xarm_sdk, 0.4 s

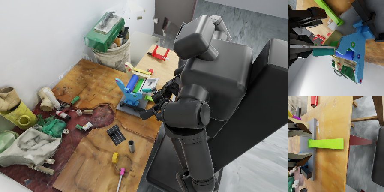R 217 -93 77, 58 8 -81, -14 99 0, 44. L 223 -55 192, 60 -74 -29, 48 4 88, 6. Camera -1 540 1028, 25 -52 -82, -90 -44 0
right.set_servo_cartesian([216.8, -92.5, 77.1, 179.9, 36.2, -172.3])
right.set_gripper_position(352)
left.set_servo_cartesian([223.4, -54.8, 191.8, 108.5, 22.0, 46.3])
left.set_gripper_position(49)

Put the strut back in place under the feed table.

right.set_servo_cartesian([229.0, -92.9, 58.3, 179.8, 36.1, -172.9])
right.set_gripper_position(353)
left.set_servo_cartesian([223.4, -54.9, 191.6, 108.5, 22.0, 46.3])
left.set_gripper_position(0)
